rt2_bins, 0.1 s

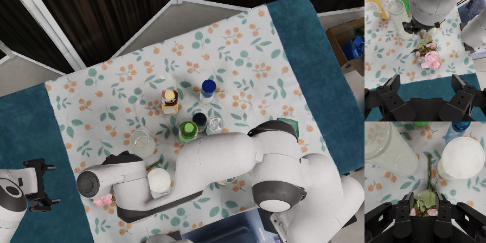R 299 270 152, 10 -23 -97, -98 -22 -5, 38. L 311 463 321, -7 -43 -90, -99 11 2, 85. Camera 156 137 1591, 17 -6 -98, -30 -95 1

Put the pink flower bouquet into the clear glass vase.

0 127 125 124 127 127 128 142 128 128 128 128 128 128 0
